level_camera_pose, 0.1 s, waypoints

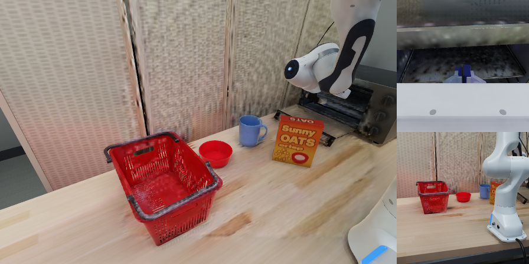R 575 340 868, 83 42 36, 40 0 -92, 0. Camera 502, -1 53 85, 100 2 0
R644585467583542536540500408000

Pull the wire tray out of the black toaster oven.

R652589473582544536539502408000
